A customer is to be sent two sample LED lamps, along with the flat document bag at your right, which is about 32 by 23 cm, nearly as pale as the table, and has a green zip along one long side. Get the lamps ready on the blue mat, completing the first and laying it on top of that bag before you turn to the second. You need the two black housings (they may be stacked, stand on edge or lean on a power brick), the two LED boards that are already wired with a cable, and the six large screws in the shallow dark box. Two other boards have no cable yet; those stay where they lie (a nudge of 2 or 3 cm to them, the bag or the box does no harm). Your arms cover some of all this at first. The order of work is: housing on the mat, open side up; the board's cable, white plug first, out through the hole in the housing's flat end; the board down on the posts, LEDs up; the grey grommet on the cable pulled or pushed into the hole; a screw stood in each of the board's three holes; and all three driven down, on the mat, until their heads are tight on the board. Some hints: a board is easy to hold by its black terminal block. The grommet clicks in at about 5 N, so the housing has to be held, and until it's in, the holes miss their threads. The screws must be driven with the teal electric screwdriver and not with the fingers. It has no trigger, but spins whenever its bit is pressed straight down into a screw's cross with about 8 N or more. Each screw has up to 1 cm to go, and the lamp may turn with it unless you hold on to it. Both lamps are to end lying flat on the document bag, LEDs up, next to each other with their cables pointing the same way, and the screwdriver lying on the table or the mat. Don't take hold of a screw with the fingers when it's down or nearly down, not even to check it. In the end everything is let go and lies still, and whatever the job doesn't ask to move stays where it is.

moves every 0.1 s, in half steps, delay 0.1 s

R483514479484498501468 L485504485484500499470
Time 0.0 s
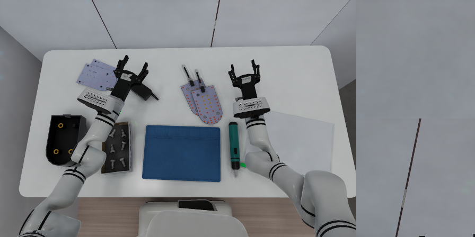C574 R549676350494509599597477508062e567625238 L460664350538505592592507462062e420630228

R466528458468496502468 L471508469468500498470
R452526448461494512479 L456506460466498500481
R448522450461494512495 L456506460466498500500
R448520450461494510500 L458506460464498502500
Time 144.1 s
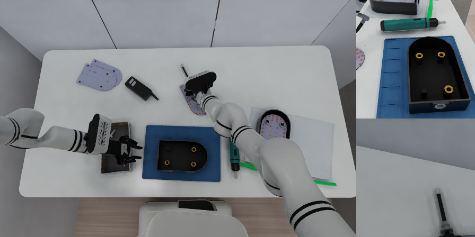C574 R505706347475570567593500536012e544613255 L460688277564577495493500400025e412573270

R500500500500500502488
R502502500500500500488
hold
hold
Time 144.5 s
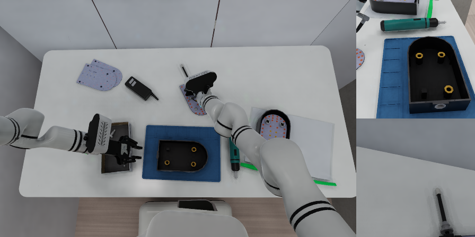C574 R505706347474570567593500536012e544613255 L460688277564577495493500400025e412573270

hold
hold
R505484484
R511468469
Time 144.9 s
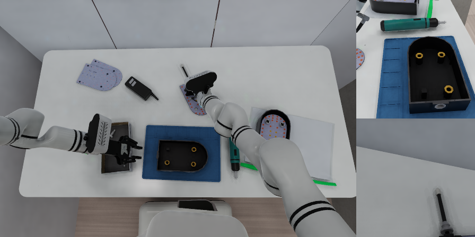C574 R505706347474570567593499537012e546613254 L460688277564577495493500400025e412573270

R516448455498500504490e629506488
R510434448498492502490
R497452434494478494490
R489468427492470492490
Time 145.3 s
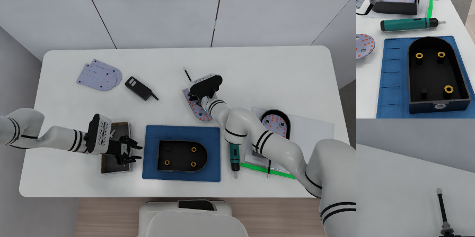C574 R508697338472571564591498541012e566612253 L460688277564577495493500400025e412573270

R494480450494478494490
R494484448494476494490
R491484434492470492490
R494488454496478496490
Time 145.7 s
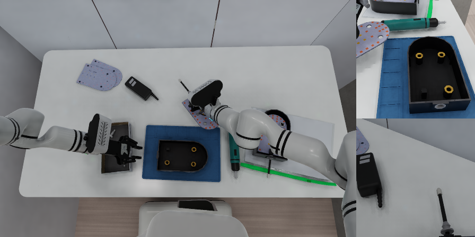C574 R506693326465576555582496557012e576605256 L460688277564577495493500400025e412573270

R494490452496476496490
R495490434494470494490
R494492452496478496490
R494492452496478498490
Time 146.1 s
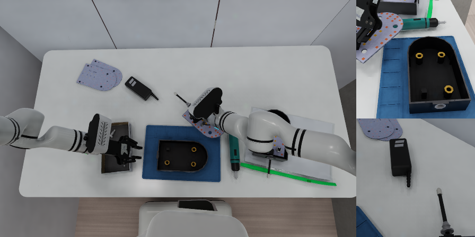C574 R505690315459578546570495571012e581596258 L460688277564577495493500400025e412573270

R493490436494470496490
R496494452496478496490
R496494452496476498490
R495494434496468498490e512468503
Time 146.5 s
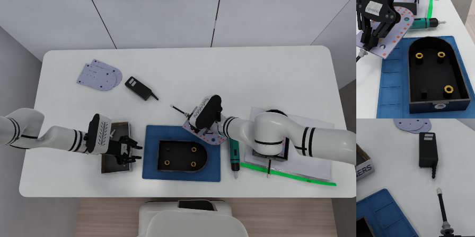C574 R503689305453580537557496582012e583589260 L460688277564577495493500400025e412573270

R498494454498478498490e514486497
R498496452496480500490
R497496436496472500490
R498498452496480500490
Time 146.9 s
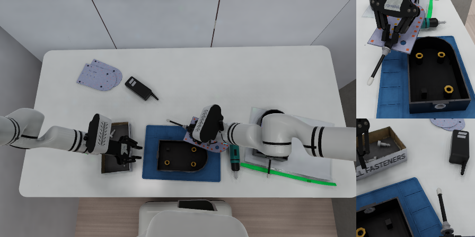C574 R502687294448581526540496592012e584584260 L460688277564577495493500400025e412573270

R498502452498478500490
R497502442498470502490e508494496
R496502452496482502490
R500508466496488502490
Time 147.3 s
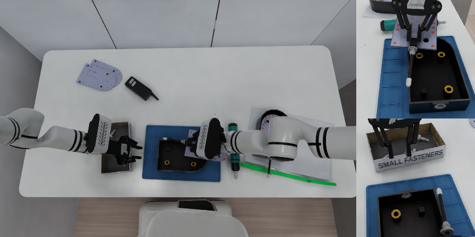C574 R501687283444581515522497598012e584581261 L460688277564577495493500400025e412573270

R498516464498484502490
R498518466496486502490
R499514474496490502490
R501508486e527542469
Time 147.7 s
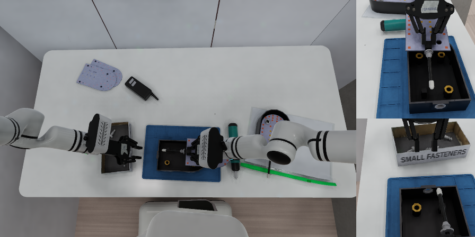C574 R500689276442581508510497599012e586584259 L460688277564577495493500400025e412573270

R500512494498500502490e521542471
R498514498
R500516498
R500516498
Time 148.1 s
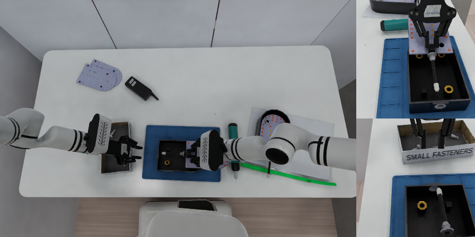C574 R500692275441580507508498600012e589591255 L460688277564577495493500400025e412573270

R498518498e507540474
R498518498e509544470
R498510498
hold
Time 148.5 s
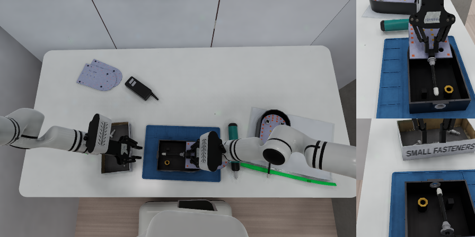C574 R500695275441581507508498600012e590597252 L460688277564577495493500400025e412573270

hold
hold
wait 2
R496504496498498496490 L500500500500500500531
R490506494496496494490 L500500500500500500531
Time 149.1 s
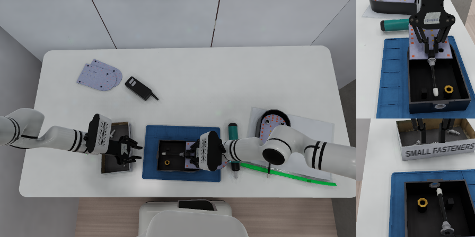C574 R500695275441581506509499600012e589598252 L460688277564577495493500400031e412573270

R482504497 L500500500500500500519
R480504499e488522495
R476504501e488526493
R472502503
